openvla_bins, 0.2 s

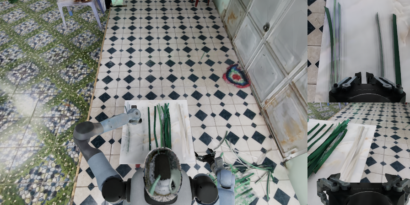R 349 348 1278, -24 -31 92, 96 -22 18, 103. L -141 175 1470, -1 31 95, 100 -4 2, 13. Camera 1385, 1 -54 -84

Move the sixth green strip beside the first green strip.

128 128 128 128 128 128 255 113 128 129 128 128 128 28
